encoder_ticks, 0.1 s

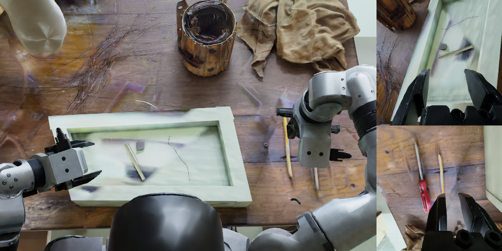R joints -110 -80 107 16 -2 -75 61, 238 -223 132, -5 0 -100, 5 100 0, 18. L joints 12 52 37 -47 -17 33 -78, 187 157 127, 39 -65 -65, -92 -26 -29, 47. Camera -3 -7 857, 33 -2 -94, 1 -100 2
797,1139,3267,2230,2027,1200,2741,18,2183,2638,2467,1512,1850,2423,1164,47

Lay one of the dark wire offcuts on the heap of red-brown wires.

785,1135,3288,2239,2061,1190,2763,18,1931,2823,2170,1507,1827,2481,1214,37
